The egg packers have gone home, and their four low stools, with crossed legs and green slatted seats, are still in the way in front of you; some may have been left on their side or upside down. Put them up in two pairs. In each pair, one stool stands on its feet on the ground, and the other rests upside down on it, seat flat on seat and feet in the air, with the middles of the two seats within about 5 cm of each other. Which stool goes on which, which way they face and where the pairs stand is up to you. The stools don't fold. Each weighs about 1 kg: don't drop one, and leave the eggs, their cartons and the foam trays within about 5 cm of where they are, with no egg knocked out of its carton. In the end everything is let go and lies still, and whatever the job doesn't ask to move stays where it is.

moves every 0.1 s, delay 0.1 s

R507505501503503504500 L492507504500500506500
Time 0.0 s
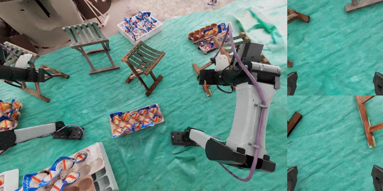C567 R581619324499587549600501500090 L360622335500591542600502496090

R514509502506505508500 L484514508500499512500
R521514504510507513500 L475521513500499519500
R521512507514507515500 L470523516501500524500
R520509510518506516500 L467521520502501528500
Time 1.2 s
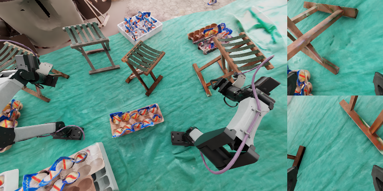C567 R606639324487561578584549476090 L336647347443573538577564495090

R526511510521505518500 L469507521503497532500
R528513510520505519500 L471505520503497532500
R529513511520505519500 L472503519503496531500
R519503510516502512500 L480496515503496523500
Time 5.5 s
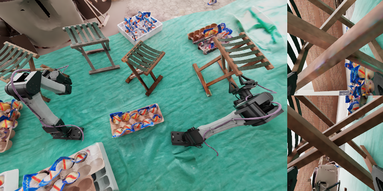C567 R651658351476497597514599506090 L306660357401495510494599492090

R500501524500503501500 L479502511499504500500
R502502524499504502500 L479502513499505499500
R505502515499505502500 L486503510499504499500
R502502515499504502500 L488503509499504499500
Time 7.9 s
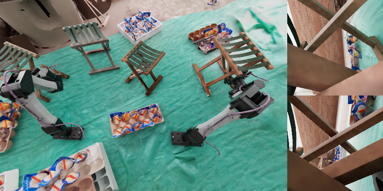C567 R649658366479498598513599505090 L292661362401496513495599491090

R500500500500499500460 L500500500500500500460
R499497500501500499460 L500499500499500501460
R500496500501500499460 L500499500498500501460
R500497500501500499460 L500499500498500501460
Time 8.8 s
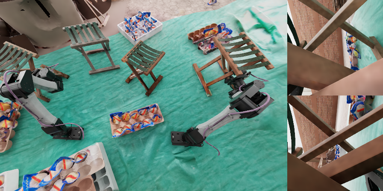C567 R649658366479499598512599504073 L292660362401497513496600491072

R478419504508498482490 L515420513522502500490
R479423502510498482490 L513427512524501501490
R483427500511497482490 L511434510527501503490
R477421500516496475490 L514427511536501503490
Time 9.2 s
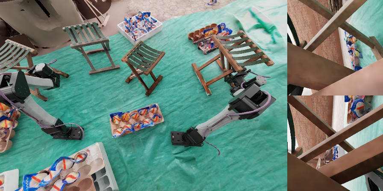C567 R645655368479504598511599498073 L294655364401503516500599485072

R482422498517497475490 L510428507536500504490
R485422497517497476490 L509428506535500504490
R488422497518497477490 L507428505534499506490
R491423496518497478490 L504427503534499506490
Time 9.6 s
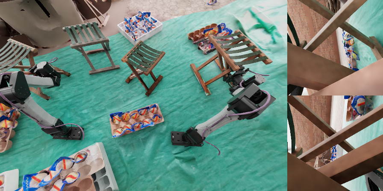C567 R643655369478506597514599497073 L296656366402505517503599488072

R491423496518497478490 L503427502533498507490
R491424496518497478490 L503427502533498507490
R492425496518497479490 L502428501533498507490
R481419498520496473490 L508421504540498505490
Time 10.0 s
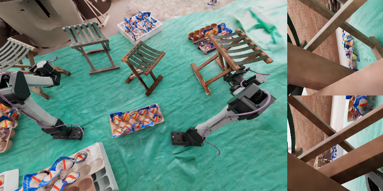C567 R643651369479504598517599499073 L297652368402504518503600491072

R481429499518496475490 L506432501536498504490
R473435500518496472490 L511439503537499501490
R468445501517496472490 L515452505534500499490
R477461500514498478490 L512468503525500499490
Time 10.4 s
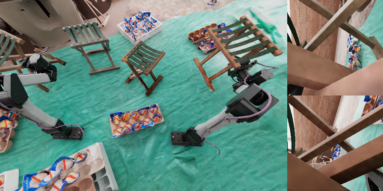C567 R636636370474498596535593511073 L300635370401498517502598520072

R488472500511500484490 L507479502517501500490
R499478498509502489490 L502486500511501501490
R505480498508504492490 L498488498508500501490
R507481497507505493490 L498486498508500501490
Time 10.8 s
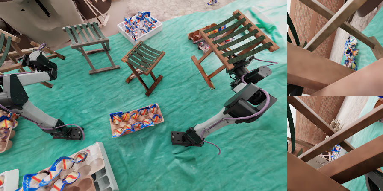C567 R631633371468497595541590517073 L303633371401499517503596527072

R507480497507505493490 L498486498508501502490
R507481497507505493490 L498485499508501502490
R506482498506504494490 L499485499508501502490
R504484498506503495490 L500487500507501502490
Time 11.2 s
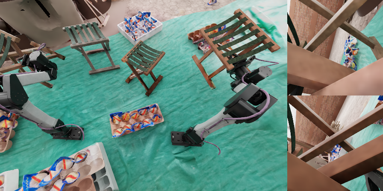C567 R632631370470495595544588518073 L303633371401498517503596529072

R502489499504502496490 L500489500506501502490
R500494501 L500493500504501501490
L500498501
R500503502 L500501501
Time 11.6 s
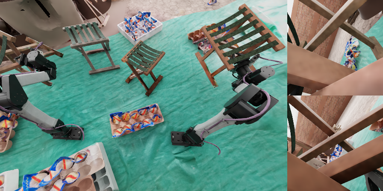C567 R633628370471492595548585521073 L303629371401496516502593536072

R501504502 L500504502
R501504501 L500505502
R501504501 L500504502
R501504501 L500504502
R501504501 L500504502
R501504501 L500504502
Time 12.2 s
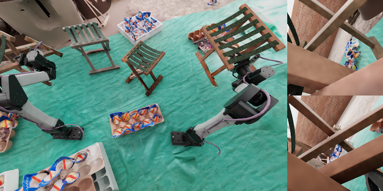C567 R633627370472492596549585521073 L303629371401496517502593536072

R501504501 L500504501
R501503500 L499504501
R500503500 L499504500
R500502500 L499503500
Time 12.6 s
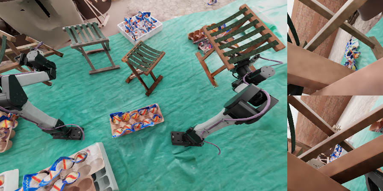C567 R633628370472493596548585520073 L303629371402496518503594535072

L499502500
L499502499
hold
hold
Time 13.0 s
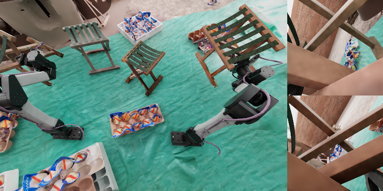C567 R633628370472493596548586520073 L303629371402496518503594534072

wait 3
R488494499502500495490 L503490502506500498490
R477487497504501489490 L507479504512501496490
R466476495506501482490 L511466506519503493490
R456461496509500476490 L514452506526504491490
R453449497513499471490 L518445506531505490490
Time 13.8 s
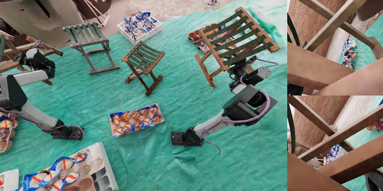C567 R627628369474496596555582518073 L303627373402500518508591541072

R454445496515499469490 L520445508533506490490
R458450496515500469490 L521453508532506489490
R463457498513501472490 L520462508529506489490
R466464500512502474490 L519468507526506489490
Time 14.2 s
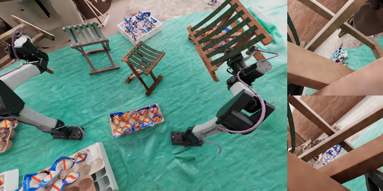C567 R612611369468490594576557532073 L308610376403502525519571568072

R468468502511502475490 L518469506525506489490
R469469503511502476490 L518466505526506490490
R469467504512502476490 L519461503528505490490
R469463504513501475490 L520456500529505490490
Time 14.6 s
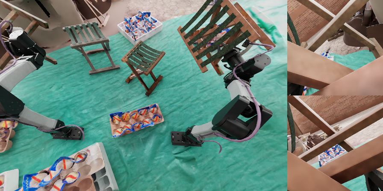C567 R601603370464490593586535538073 L313604381406506533531552579072

R469458504515501474490 L521452498530505490490
R468452503517500473490 L523451496530505490490
R468447502519500472490 L524452496530505489490
R467444500521500472490 L526456497529506489490
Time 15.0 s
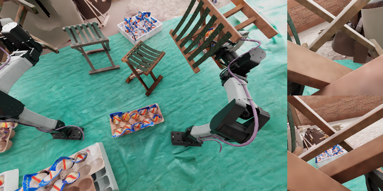C567 R590598372459491591590512542073 L319593383409506540541525588071

R466444499522500472490 L529459499528507488490
R466446498522499473490 L533463500526508488490
R466449498521499473490 L535465501524509487490
R467451497521499474490 L539468502523511487490
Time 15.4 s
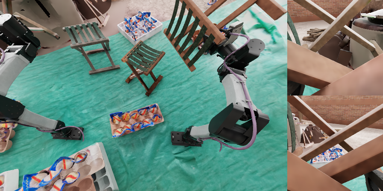C567 R579588374452489587587483546073 L328584385413505549548495587070

R467453496521500475490 L541470502522512487490
R467454495522500475490 L543473502520513486490
R466454494522500475490 L544473502519513486490
R466454493523500476490 L545473502519513485490
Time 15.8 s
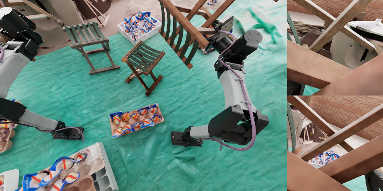C567 R568581375445490583578457546073 L341577388421506561556469577070

R465454491524499476490 L545474502519513484490
R464456489524499476490 L544477502518513483490
R464457488524498477490 L544480503516513483490
R462460487525498477490 L543484507515513483490
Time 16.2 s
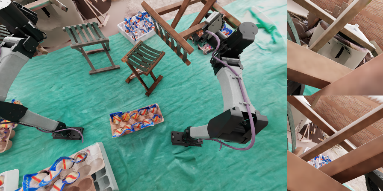C567 R556575374439490579563434541073 L355569389431505572558444559070

R462461486525498478490 L543487511513513483490
R461465487525498478490 L543492517512513483490
R460467487525498478490 L545499524511514483490
R460469487526497479490 L547507531509515484490
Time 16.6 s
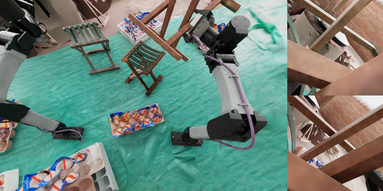C567 R542571372432492573544416532073 L366560389441502581550423539070

R459472489526497479490 L549511535508516484490
R459477490526497480490 L551512538507516484490
R459481493525497480490 L551511538508517484490
R473484497520499486490 L539509528505513489490
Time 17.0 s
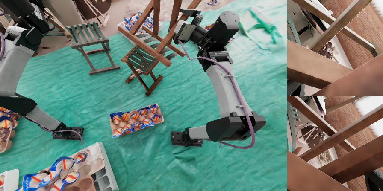C567 R527569368425494566523404517073 L379561399453503588538411523070

R473488500519499487490 L537508526506513488490
R471492503520498486490 L537506525507512487490
R476492505517499489490 L530502520508509489490
R472497505517498489490 L534504522509510487490
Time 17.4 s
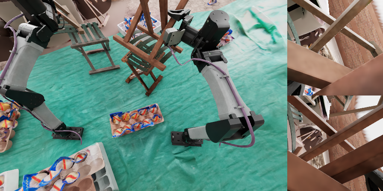C567 R518569366422496563508400504073 L388565406463504593528405515070

R468501503518497488490 L539506524510512486490
R474499503516497491490 L533501520510509488490
R475505503515497492490 L533507519510510489490
R478510504514497493490 L531509517511510488490
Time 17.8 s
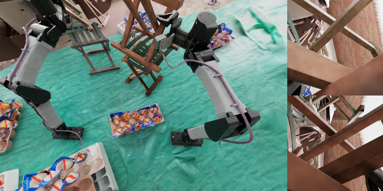C567 R509573365420499560496400494073 L397571412472506596517402511070

R484516506512498495490 L523510512511507490490
R489521507509498498490 L516513508510504493490
R493518507507499500490 L511513504508501497490
R496510506508499502490 L507506499508500498490
